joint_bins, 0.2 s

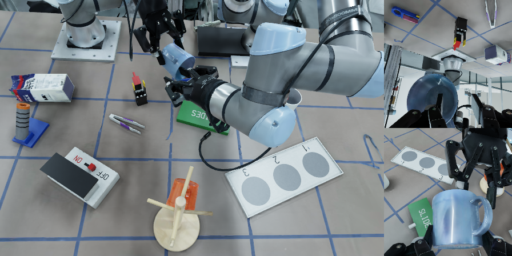R joints 115 -104 127 -151 -81 -20, 384 -5 296, 47 40 -79, 71 -70 8, 68. L joints -98 -121 -68 -137 50 -29, 447 4 293, -72 -55 -42, 64 -76 -10, 44. Camera 881 -1 772, -51 8 -86, 2 100 8

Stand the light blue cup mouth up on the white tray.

128 128 128 128 128 128 79 127 129 127 129 128 128 128
